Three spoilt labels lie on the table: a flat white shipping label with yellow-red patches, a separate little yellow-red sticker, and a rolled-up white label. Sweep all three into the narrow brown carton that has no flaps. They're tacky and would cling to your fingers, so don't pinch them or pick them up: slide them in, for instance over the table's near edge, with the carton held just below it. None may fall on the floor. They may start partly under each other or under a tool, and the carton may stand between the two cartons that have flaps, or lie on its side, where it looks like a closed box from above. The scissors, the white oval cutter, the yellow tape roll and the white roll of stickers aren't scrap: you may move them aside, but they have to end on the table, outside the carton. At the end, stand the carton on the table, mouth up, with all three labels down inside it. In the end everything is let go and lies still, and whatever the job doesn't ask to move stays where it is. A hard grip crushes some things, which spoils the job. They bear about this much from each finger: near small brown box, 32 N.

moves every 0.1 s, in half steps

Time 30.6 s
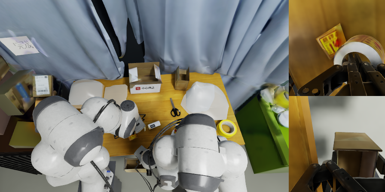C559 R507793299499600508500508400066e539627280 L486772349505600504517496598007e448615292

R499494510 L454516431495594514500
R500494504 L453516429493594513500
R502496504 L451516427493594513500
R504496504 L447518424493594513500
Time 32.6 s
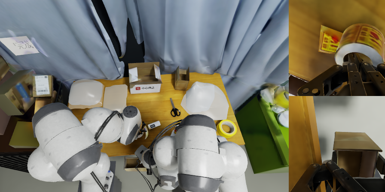C559 R507793300498600509501509400066e539627280 L490771342506600505582493557007e449615285

L494502495
L496502496
L496502496
L496500496
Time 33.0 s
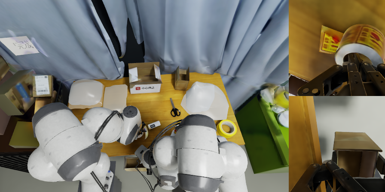C559 R507793300498600509501509400066e539627280 L490771342505600505582493557007e449615285

L498500496
hold
hold
hold
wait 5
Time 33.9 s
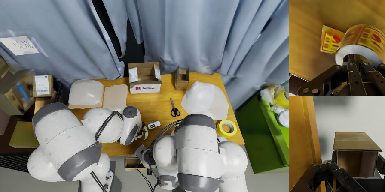C559 R507793300498600509501509400066e539627280 L490771341505600504582493557007e449615285

L499498510
L500498520
L501498534
L503500547
L507506553494500503500
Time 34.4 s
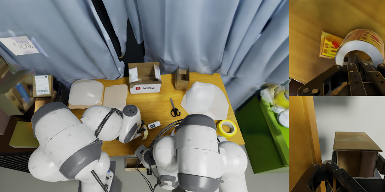C559 R507793300498600509501509400066e539627280 L488771344504600506582494556007e449615286

L511512553489500505500
L514520546487498505500
L518526538486498503500
L520530526488498499500
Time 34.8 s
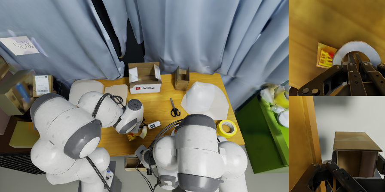C559 R507793300498600509501509400066e539627280 L488773351497600503583501556007e446615297

L518532520490498495500
L509526527493496493500
L500500500500500500500
L500500500
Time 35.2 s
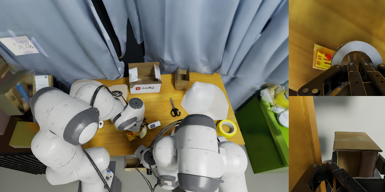C559 R507793300498600509501509400066e539627280 L489775351497600501583502556007e443617304

L501498490
L501498494
L500496502
L499494508
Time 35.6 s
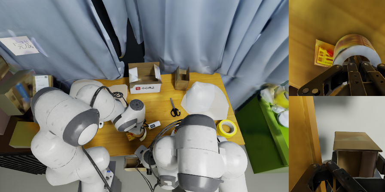C559 R507793300498600509501509400066e539627280 L489775349496600501583503556007e443617304

L499494510
L499494510
R509500493 L501494510502498498533
R517500486 L501494510502500498533
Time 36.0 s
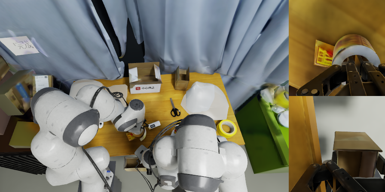C559 R507793300498600509501509400066e539627280 L489775350496600501582502557012e443616303

R537498488 L501496508500500498530
R557498492 L499498506500502498525
R557496498 L502488504500504498525
R548494507 L502480502500504498525
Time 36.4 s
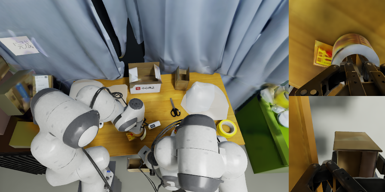C559 R512794299498600509501509400066e539627280 L489774350497600501582502557014e444616302

R531494511 L498464504502498500525
R519492514 L487454507504492502525
R513492509 L474460516504474504525
R511492507 L468468521506458505525
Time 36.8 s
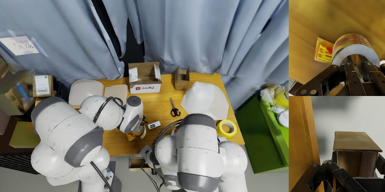C559 R514794300498600509501509400066e539627280 L488769351499600500577501564014e448615291

R512494505 L461480524504442502525
R512494505 L459490524500430500525
R512494505 L455496526498422498525
R510494503 L455500528496418498525
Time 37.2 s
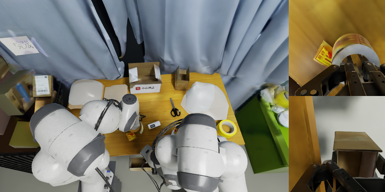C559 R515793301498600509501509400066e539627280 L482768355499600502552499586014e450615286

R506494501 L457500528496418496525
R502494500 L459500526496416496525
L463502525496420496525
L466504523498422496525
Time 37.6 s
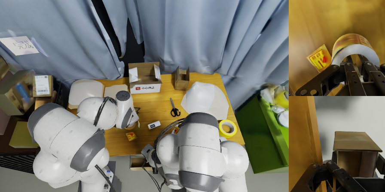C559 R516792301497600509501509400066e540626281 L475768359499600501514499599014e449615288

L478518518498440496525
L489530511498458496525
L503536506498476496525
L516540502497486494525
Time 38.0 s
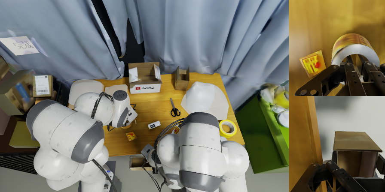C559 R516792301497600509501509400066e541626281 L469770361496600502495498600014e447615292

L524534500497492490525
L528528501497494488525
L530520501497496488494
L526512503499496490494
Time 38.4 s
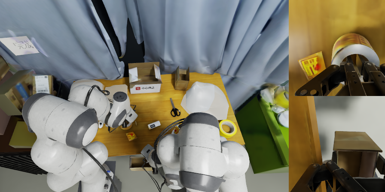C559 R516792301497600509501509400066e541626281 L470773360498600501494499600014e442615300

L522508504499496492494
L519504508499496494490
L517504508499496494490
L517504508499496494500
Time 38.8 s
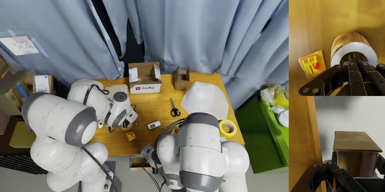C559 R516792301497600509501509400066e541626281 L471773361498600501493499600004e441616301

L516504506499496494500
L514506501499498494500
R500500500 L500500500500500500500
L500500500500500500514
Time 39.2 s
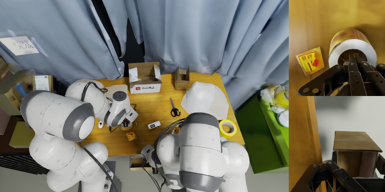C559 R516792301497600509501509400066e541626281 L472774361501600500491500600006e439616304

hold
L498496502
L498496502502500502492
L496496502502500502491
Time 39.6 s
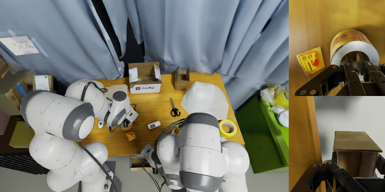C559 R516792301498600509501509400066e541626280 L472774361501600500491500600016e439616304

L496496502502500502493
L496496502
L496496502
L496496502
L496496502
L496498502
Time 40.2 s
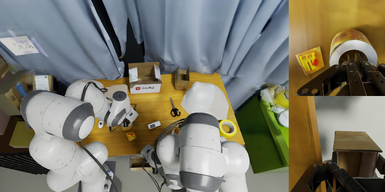C559 R516792301498600509501509400066e541626280 L472774361501600500491500600009e439616304

L496498502
L496498500
L496498500
hold
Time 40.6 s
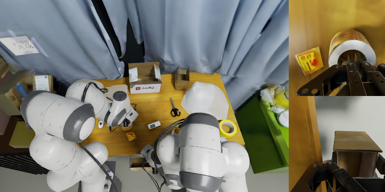C559 R516792301498600509501509400066e541626280 L472774362501600501491499600009e439616303

L496500498
L498502496
L499502492
L501502490
L504502480
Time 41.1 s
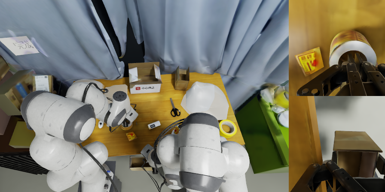C559 R516792301498600509501509400066e541626280 L472774361500600501490499600009e440616302

L507500475
L509500469
L507500467
L509500465502506502500
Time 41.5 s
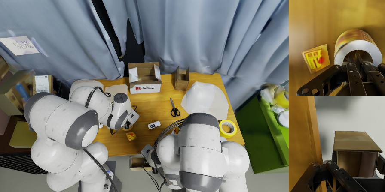C559 R516792301498600509501509400066e541626280 L474774358501600501489500599009e443615299

L510500463502506502500
L512502459500506502500
L512504457500508502500
L510504457500508502500
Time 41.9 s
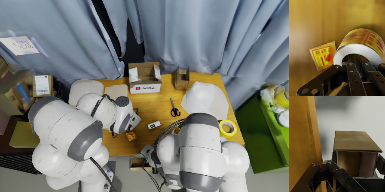C559 R516792301498600509501509400066e541626280 L475773353500600502489498599009e447615293

L510504457498506502500
L508506463498506502500
L505508466496506502500
L503508472494506501500
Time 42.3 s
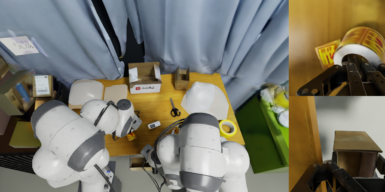C559 R516792301498600509501509400066e541626280 L477772351499600504489496599009e450615289

L500510476494506499500
L500510476494506499500
L500510478494506499500
L500510478494506499500
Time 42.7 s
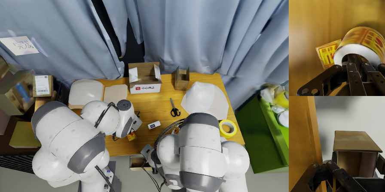C559 R516792301498600509501509400066e541626280 L477772350499600504490496599009e450615288

L500510480494504499500
L500510480492504499500
L500512480494502501500
L500510480494502501500
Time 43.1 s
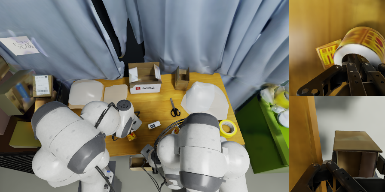C559 R516792301498600509501509400066e541626280 L477772350499600504491496600009e450615288

L500510480494502501500
L500510480494502501500
L500510480494502501500
L500510480494500501500
L500510480494500501500
L495508487494500501500
L493506493494500501500
L485502505494500501500
L478496516494500501500
L471494525494500501500
L470490535
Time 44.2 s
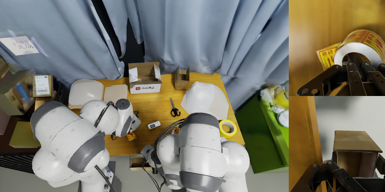C559 R516792301498600509501509400066e541626280 L474773350499600502491498600009e450615288

L474486544
L477480550
L483466547
L488452543
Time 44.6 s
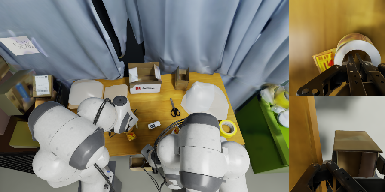C559 R516792301498600509501509400066e541626280 L471771353499600499492501600009e449615288

L490448543502492500524
L492448545504482500524
L489456551506468501521
L487466555508456501512
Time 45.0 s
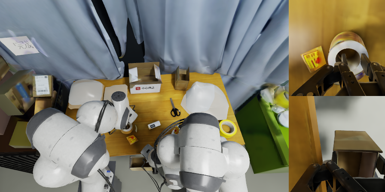C559 R516792301498600509501509400066e541626280 L470767356499600499484501599032e450615283

L487474551506454501500
L487480547504458500500
L492484539504470500500
L497486532502480502500
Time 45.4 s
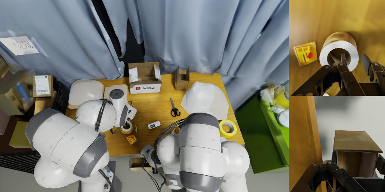C559 R516792301498600509501509400066e541626280 L469766359500600500469500595033e450615283

L501488528502488502500
L501488526502490502500
L501488526502492502500
L499488526502494502500
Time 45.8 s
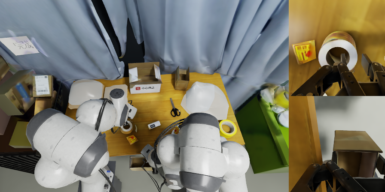C559 R516792301498600509501509400066e541626280 L469766359499600500466500594033e451615284

L500490522
L500492516
L501496508
hold
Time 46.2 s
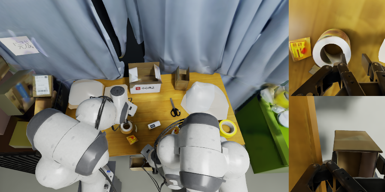C559 R516792301498600509501509400066e541626280 L469764362499600500464499593033e451615284

hold
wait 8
L499506492500496498500
L499508488500492498500
L500514482500486498500
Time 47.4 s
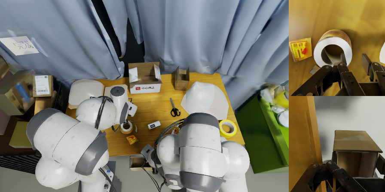C559 R516792301498600509501509400066e541626280 L468765361498600500463500593033e451615284

L502516478502480496500
L504520480502482496500
L505522486504488496500
L507524495504492496500
